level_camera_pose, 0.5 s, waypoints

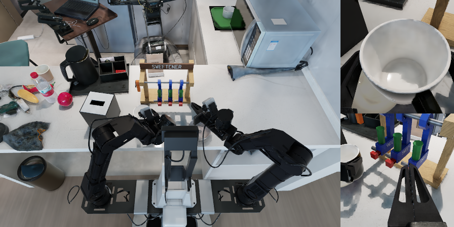R 108 672 483, -58 14 80, 81 0 59, 0. L -123 791 513, -45 29 85, 88 1 47, 88. Camera 904, 1 84 55, 100 -1 0
R527668371442514580581500559000 L469698378455529585588501547088

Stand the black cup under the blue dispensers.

L492701388497529596600499504047
